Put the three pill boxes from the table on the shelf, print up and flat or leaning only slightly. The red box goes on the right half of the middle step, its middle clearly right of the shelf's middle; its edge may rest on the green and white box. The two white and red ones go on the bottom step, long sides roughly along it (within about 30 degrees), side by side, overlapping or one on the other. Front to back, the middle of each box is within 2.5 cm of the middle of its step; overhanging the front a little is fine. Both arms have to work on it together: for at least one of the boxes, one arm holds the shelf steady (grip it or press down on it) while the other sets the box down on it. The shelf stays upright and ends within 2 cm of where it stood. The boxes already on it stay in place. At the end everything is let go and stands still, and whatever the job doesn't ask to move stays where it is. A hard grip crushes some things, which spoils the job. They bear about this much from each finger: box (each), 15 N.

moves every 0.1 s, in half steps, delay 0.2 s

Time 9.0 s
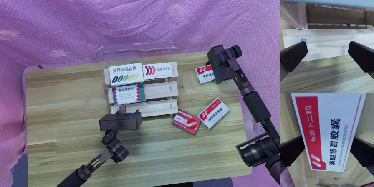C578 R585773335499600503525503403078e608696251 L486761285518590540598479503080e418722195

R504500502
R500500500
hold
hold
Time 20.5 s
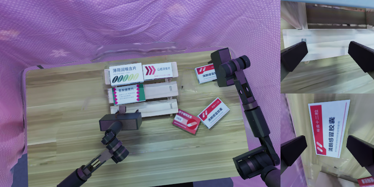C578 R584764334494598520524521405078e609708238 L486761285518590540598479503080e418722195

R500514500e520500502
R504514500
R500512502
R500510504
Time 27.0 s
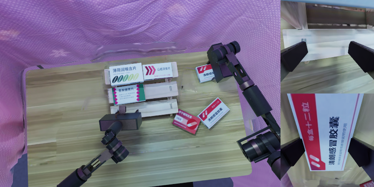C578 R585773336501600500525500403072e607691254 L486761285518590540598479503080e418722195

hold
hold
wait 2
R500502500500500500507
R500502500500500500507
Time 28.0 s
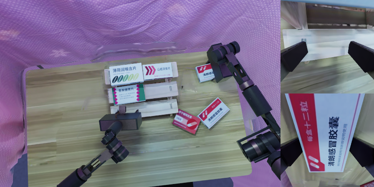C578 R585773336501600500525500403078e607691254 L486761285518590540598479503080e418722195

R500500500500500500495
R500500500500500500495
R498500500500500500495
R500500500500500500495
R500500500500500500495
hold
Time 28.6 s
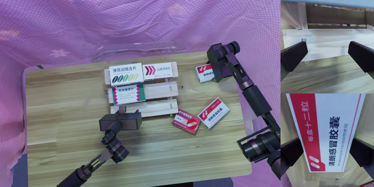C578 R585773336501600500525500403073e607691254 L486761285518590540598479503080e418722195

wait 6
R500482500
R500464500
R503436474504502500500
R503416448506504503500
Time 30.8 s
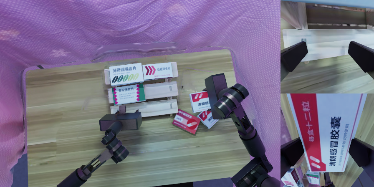C578 R567732294498599510518510402072e604713231 L486761285518590540598479503080e418722195

R490506499e500500500
R458520498504502500500e498502500
R418538493506504499500e492502499
R391556483508504499500e486500499
R378566471508504501500e486502499
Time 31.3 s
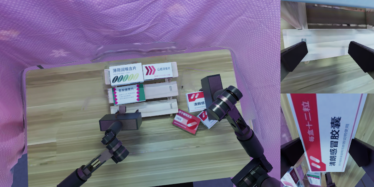C578 R561735294499599513516513402072e604713231 L486761285518590540598479503080e418722195

R378572457508502501500e484500498
R391568450508502501500e484500498
R417558451506502503500e488502497
R451536467e492500497
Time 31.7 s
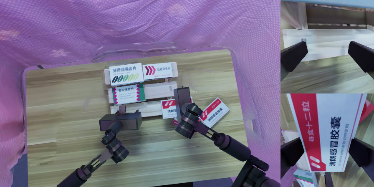C578 R534751286498598519512520403072e601714231 L486761285518590540598479503080e418722195

R481514486e496500500
R496502498
R500500500
hold
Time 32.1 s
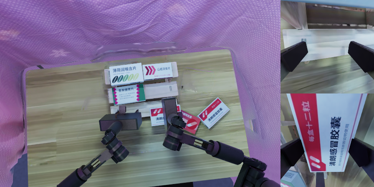C578 R528756282497598521512521403072e600714230 L486761285518590540598479503080e418722195

hold
R499510508
R498518516502500500500
R500522520
R500522518502500500500
R500518516
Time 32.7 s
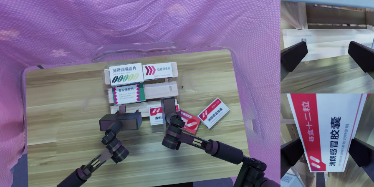C578 R526759284497598521512521403072e600714230 L486761285518590540598479503080e418722195

R501512510e495506489
R499508508e493506489
R498504504500500500508
R500500504502500500508
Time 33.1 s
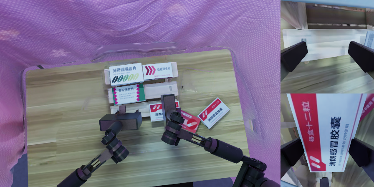C578 R527761288497597523512523403072e600714230 L486761285518590540598479503080e418722195

R502498502
R500496498
R500484496
R501474494
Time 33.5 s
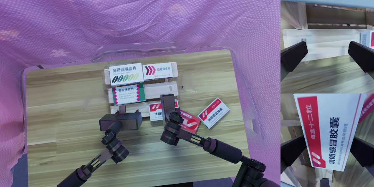C578 R527761288497597523512523403079e599714230 L486761285518590540598479503080e418722195

R500478496
R500476496 L494480497
R501470494 L488458495
R517458488490488503500 L456444497494500503500
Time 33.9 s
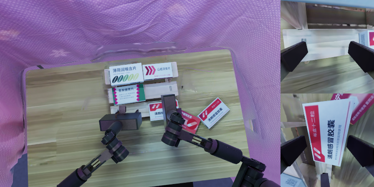C578 R528757287498597523512523403079e599714231 L486760284518590539598479503080e418722196

R536446482479474504500 L422438498485500506500
R546440485477472504500 L409432505483498506500e463474548
R544440485479474506500 L409434505485498508500e463470550
R544440485479474506500 L407434504485498508500
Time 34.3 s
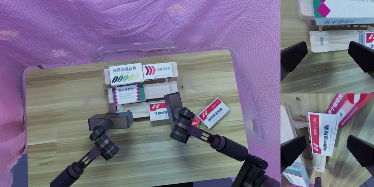C578 R533746282493599509526511404079e602711234 L472748283515594530598483506080e414719202

R544442483477472504500e528472537 L409434503483498508500
R525466493488484503500e521480526 L449460507491500505500
R510490505 L487486507
hold
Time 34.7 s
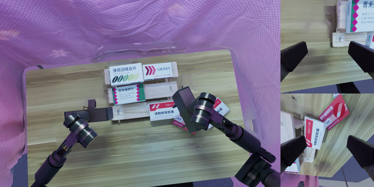C578 R541735279489599494542499409079e605708239 L455736284509597521599489509080e409714210

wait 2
R506502505e500500500
R515506514500498498500e502502498
R528512523498496498500e502502496
R543520531494492497500e505504494
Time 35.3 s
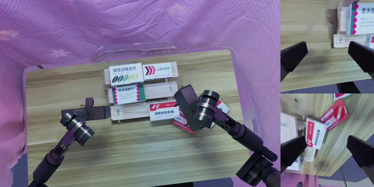C578 R542736280489599494543499410079e606707240 L455736284509597521599489508080e409713211

R557526536492490497500e505504494
R564530537492490497500e505506492
R573536532490488499500e505508490
R578540524486486501500e505508488
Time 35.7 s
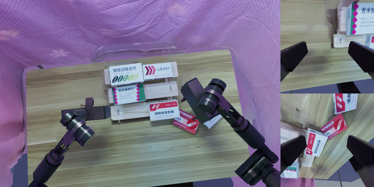C578 R553741288492599489550494413079e607708239 L455736284509597521599489508080e409713211

R581542519484486500500e503506490
R579544510484486502500e503506490
R574542500483486504500e505508488
R567540493485486506500e503508488
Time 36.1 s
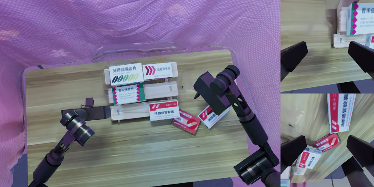C578 R570750292494597477560485421079e608710237 L455736284509597521599489508080e409713211

R557536490487488507500e503506488
R546530487487490507500e503504492
R533522487489494505500e501504494
R521514492494498503500e500502496
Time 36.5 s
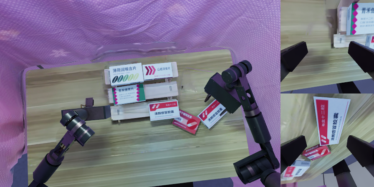C578 R583757290492594467568481429079e609711235 L455736284509597521599489508080e409713211

R506506497e500502498
hold
hold
hold
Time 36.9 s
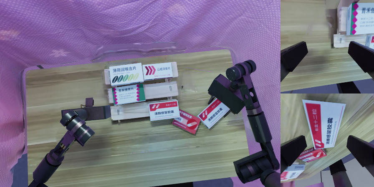C578 R585759289491593464569480430079e609711234 L455736284509597521599489508080e409713211

hold
R498510498
R494522497
R492528495
R493528493
R496518496
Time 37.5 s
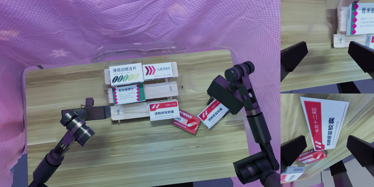C578 R584763288491593464569480430079e609712233 L455736284509597521599489508080e409713211

R500514498e516502498
R500518498e520502500
R506518497
R507514495502500500500
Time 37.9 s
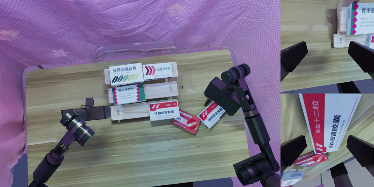C578 R583767288491593464569480431079e610713232 L455736284509597521599489508080e409713211

R507510493506502503500
R505508492506502505500
R505510492507504509500
R503510494509504509500
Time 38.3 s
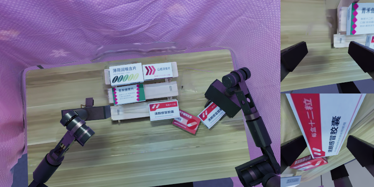C578 R584769286489594466569483429079e612715229 L455736284509597521599489508080e409713211

R503512494511504509500
R500512496513506511500
R500512496511506509495
R500510498507504507495
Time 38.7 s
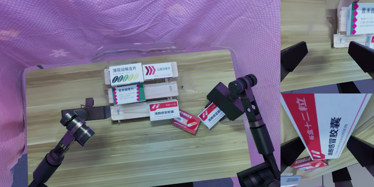C578 R584771286481595475567494426079e614718223 L455736284509597521599489508080e409713211

R500506500e513504489
hold
R502500500500500500495
R500500500500500500495
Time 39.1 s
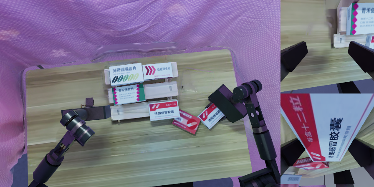C578 R584773286477595479566499425075e616720219 L455736284509597521599489508080e409713211

hold
hold
hold
hold
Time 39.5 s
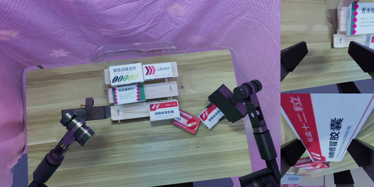C578 R584773286477595479566499425072e616720219 L455736284509597521599489508080e409713211

R502482500
R500464500
R461448490508512503500
R422438480514522505500
R404438472515524510500
R406438474515526510500
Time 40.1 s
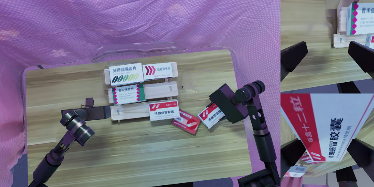C578 R577763284474596485559504419072e612721216 L455736284509597521599489508080e409713211

R404438472513524507500e466510464
R404436472513524507500e479508474
R448464482508512505500
R483492492
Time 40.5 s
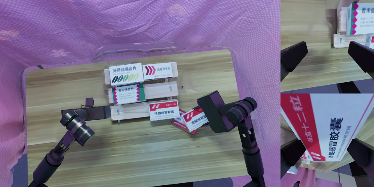C578 R558749278468595502541515410072e603724209 L455736284509597521599489508080e409713211

hold
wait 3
R494500503502502500500e500500502
R475500509502504498500e497498508
R448502515502508498500e490494517
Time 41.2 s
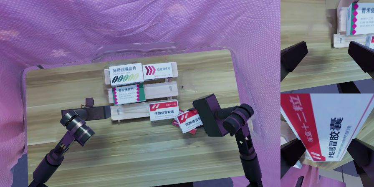C578 R555748278466594503540518410072e601724208 L455736284509597521599489508080e409713211

R422502518504510500500e488492523
R404504518504512500500e485490529
R390506517506514501500e481486532
R380506512508514501500e478484534
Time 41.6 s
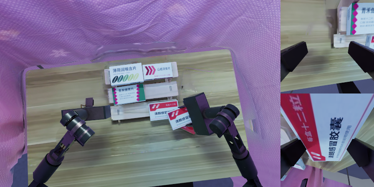C578 R540749281468594508533519407072e600722212 L455736284509597521599489508080e409713211

R377506503508514503500e478482536
R380506497510514503500e478482534
R388508492510512503500e477482532
R399508487510510505500e479482530
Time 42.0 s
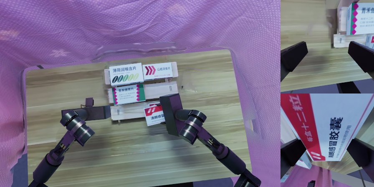C578 R514751283467593518521525406072e595719218 L455736284509597521599489508080e409713211

R411510485510508505500e481484524
R429510485508506503500e484486520
R449508489506506503500e486488515
R471504493e493494509
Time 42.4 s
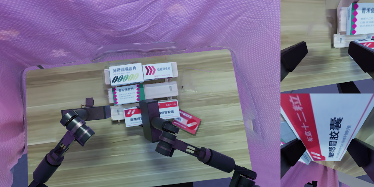C578 R496753280466590526513532406072e592716223 L455736284509597521599489508080e409713211

R490502497e500498504
hold
hold
hold
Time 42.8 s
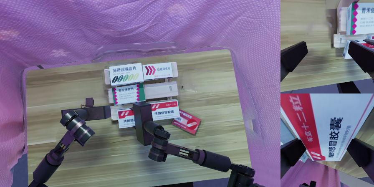C578 R492753279466590528512533406072e590715225 L455736284509597521599489508080e409713211

hold
R498510504
R497522508500498502500
R499526510
R499526510
R501524508498500502500
R502516504
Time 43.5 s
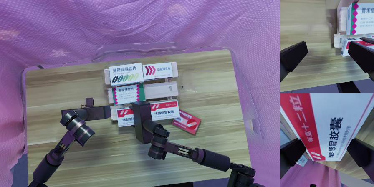C578 R491757281464589528512534407072e591715225 L455736284509597521599489508080e409713211

R502510504
R500504502500500500508
R500500504500500500508
R500498502
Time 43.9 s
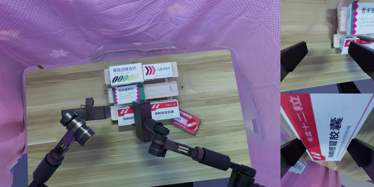C578 R491760282463589527511533406076e591715225 L455736284509597521599489508080e409713211

R500496498
R501470490
R502448482
R530444487497514494500
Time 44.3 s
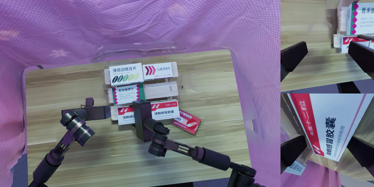C578 R492758282464589527512533406079e591715225 L455736284509597521599489508080e409713211

R559450492493528487500
R567452495493532487500
R567452497491532487500
R536472498495516493500
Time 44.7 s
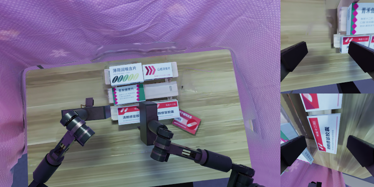C578 R502748279476593528498528404079e589714225 L455736284509597521599489508080e409713211

R506490501
hold
hold
R593542500491526489500e538522480
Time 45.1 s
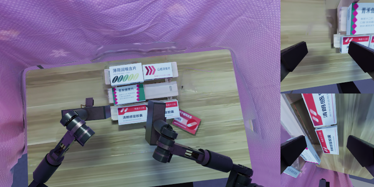C578 R507743279481594528491527404079e592716223 L455736284509597521599489508080e409713211

R769608484479570468500e613558436
R711586482485552474500e592544447
R658556472490538481500e573528455
R592526482495524489500e541514474
R539514492496508496500
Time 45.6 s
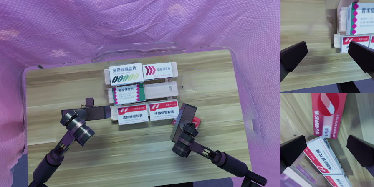C578 R547758276505598520460521411079e604722216 L455736284509597521599489508080e409713211

hold
hold
hold
hold
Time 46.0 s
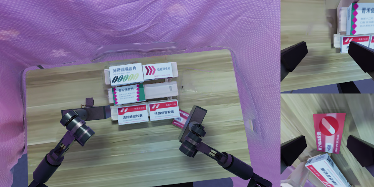C578 R553760275509598519457521412079e608723214 L455736284509597521599489508080e409713211

R498512502
R498524504
R500530502
R500524500500502498500
R500522500
R500520500
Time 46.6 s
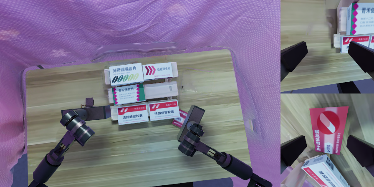C578 R551765275509598519457521412079e608723213 L455736284509597521599489508080e409713211

R502518502
R504514504498500502500
R505510507496500504500
R507508507492500503500
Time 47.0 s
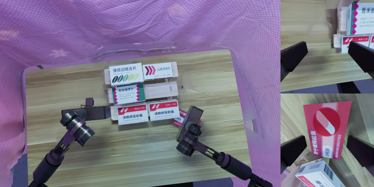C578 R551768276509598519457521412079e608723213 L455736284509597521599489508080e409713211

R503508506489500505500
R501508506487502507500e508492521
R502510504485502506500e510492523
R504510504487500507500
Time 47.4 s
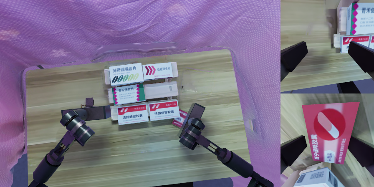C578 R552770276505599510457511411079e609723215 L455736284509597521599489508080e409713211

R502510502487500507495
R502508500489500505495
R500504500494500503495
R500502500498500500495
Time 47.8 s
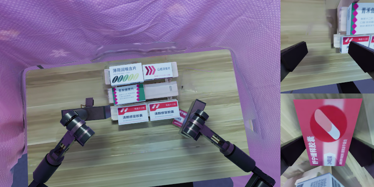C578 R553773277501600501456501410075e610722217 L455736284509597521599489508080e409713211

hold
hold
hold
hold
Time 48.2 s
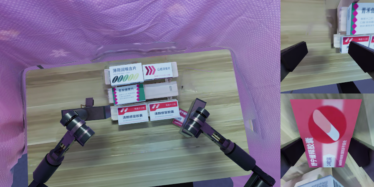C578 R553773277501600500456500410072e610721218 L455736284509597521599489508080e409713211

hold
R502496500
R504490498
R515492495e522500502
R523498490e530502497
R529502489
R527502489
R519500492
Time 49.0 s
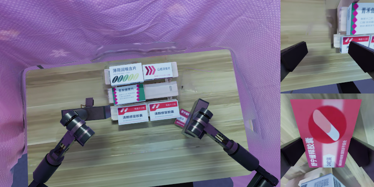C578 R557772275500600501456501410072e613721218 L455736284509597521599489508080e409713211

R511486495
R506472497
R504434500508486499500
R502400502516472498500
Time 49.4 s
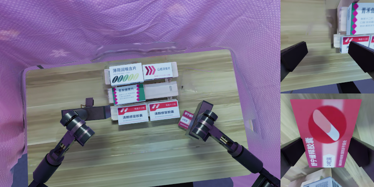C578 R559769274501600500456500410072e616721217 L455736284509597521599489508080e409713211

R498386504518468498500
R498386504518468498500
R498434504512482499500
R500482502
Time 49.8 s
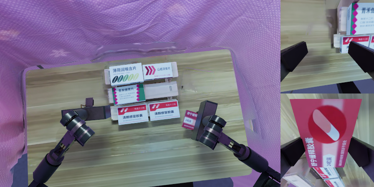C578 R560747274501599512477512403072e617719222 L455736284509597521599489508080e409713211

hold
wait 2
R489502507500498500500e495498506
R459504528504490500500e480488522
R422502552508482501500e460476540
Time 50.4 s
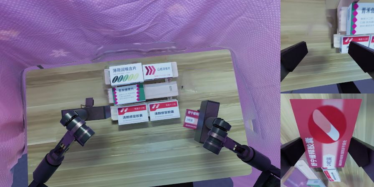C578 R559744275501599514479514403072e616717226 L455736284509597521599489508080e409713211

R396498570512476501500e444464556
R383494578516472500500e437454562
R385490578517472496500e433448561
R398486572517476496500e438446554
